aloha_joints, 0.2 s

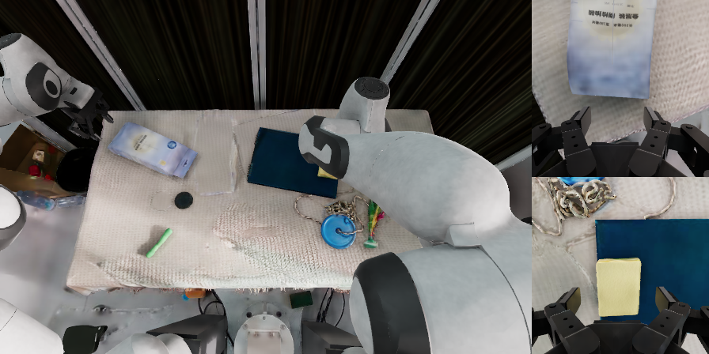R joints 28 24 -22 -121 14 142 140, 576 -181 98, 0 0 -100, 14 99 0, 85. L joints 49 52 -31 -77 20 116 78, 642 552 90, -5 -15 -99, -96 28 0, 60. Camera 185 6 879, 38 2 -93, 6 -100 1
[0.852, 0.902, -0.538, -1.348, 0.342, 2.032, 1.369, 0.70, 0.489, 0.414, -0.379, -2.105, 0.241, 2.476, 2.448, 1.00]

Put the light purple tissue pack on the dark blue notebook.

[0.842, 0.956, -0.537, -1.272, 0.343, 1.993, 1.415, 0.71, 0.489, 0.414, -0.379, -2.105, 0.241, 2.476, 2.448, 1.00]
